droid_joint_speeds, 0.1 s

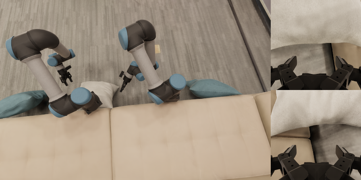R joints -236 -29 136 -176 -45 -48, 140 77 229, -51 54 -67, 68 -21 -70, 85. L joints -101 -34 107 -113 -88 114, 281 577 222, -72 -21 -66, -69 18 70, 85. Camera -294 10 1534, 30 -5 -95, -15 -99 0

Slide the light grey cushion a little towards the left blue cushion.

[-0.01, 0.04, -0.03, 0.02, 0.03, -0.04, 0.00, 0.02, 0.02, -0.02, 0.00, 0.02, 0.02, 0.00]
